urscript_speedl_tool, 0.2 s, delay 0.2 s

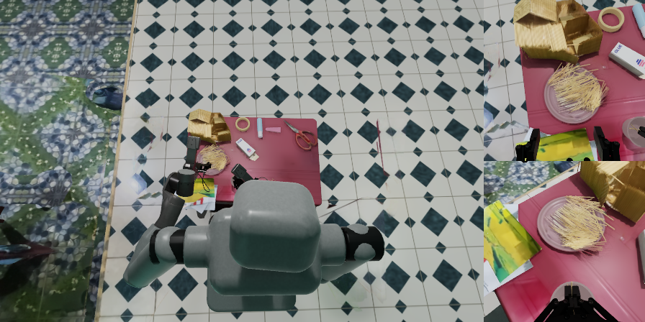R -27 1269 350, -57 68 46, 63 0 78, 1. L -181 1156 387, 8 83 56, 99 0 -14, 70. Camera 1344, 0 95 32, 100 0 0

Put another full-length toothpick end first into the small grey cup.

speedl(in_tool([-0.004, 0.005, 0.006, -0.01, 0.00, 0.01]), a=5) # right
rq_move(255) # right
speedl(in_tool([0.000, 0.000, 0.000, 0.00, 0.00, 0.00]), a=5) # left
rq_move(0) # left
